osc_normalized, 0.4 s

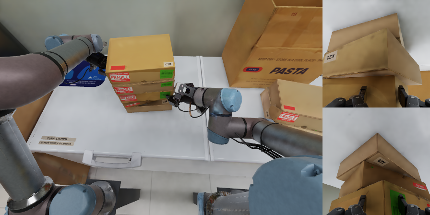R 473 0 182, 49 65 -59, -80 60 0, 55. L 609 281 179, -24 -88 -41, 97 -26 0, 56. Camera 63 12 769, 49 5 -87, 6 -100 -2

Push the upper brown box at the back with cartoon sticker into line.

[0.239, 0.057, 0.034, 0.089, -0.051, 0.211, -0.27, -0.007, 0.148, 0.042, 0.102, -0.022, 0.213, -0.27]
